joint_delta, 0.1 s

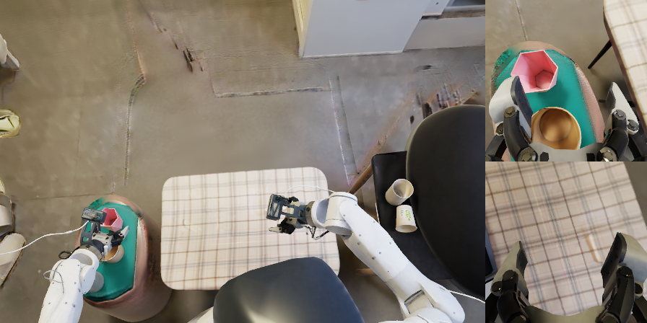R joints -72 -48 52 -102 -48 -36 48, 401 -71 182, 23 68 -69, 96 -29 3, 89. L joints 96 -39 -67 -70 42 -19 -2, 429 450 95, 75 -24 -61, -27 -96 5, 93. Camera 58 41 1375, 41 -2 -91, -7 -100 -1

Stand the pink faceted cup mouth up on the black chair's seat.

R500500500500500500500499 L493497498518502511496501
